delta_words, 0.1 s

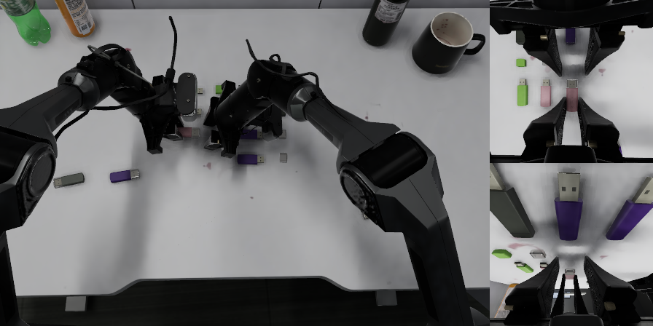R -47 835 390, -48 87 -2, 1 -2 -100, 42. L -112 824 392, 35 94 0, 0 0 -100, 19. Camera 852, 2 93 37, 100 -2 0

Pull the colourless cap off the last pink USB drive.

R left 16 up 2 away 5 tipaway 1 cw 1 tipleft 1 open 1 L down 5 away 1 tipaway 0 close 12
